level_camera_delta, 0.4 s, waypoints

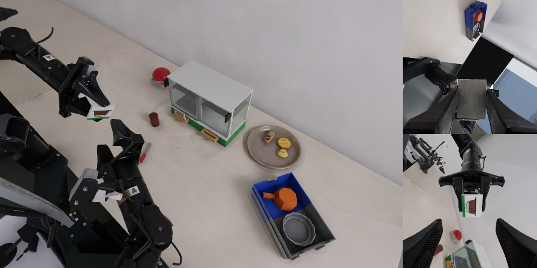R -194 371 287, -49 -12 86, 57 -80 21, 74. L -232 357 359, 77 43 -47, 57 -80 19, 39. Camera 698, 0 78 63, 100 0 0

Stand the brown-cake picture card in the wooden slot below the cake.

R498494506512506475501 L500499499478489511494
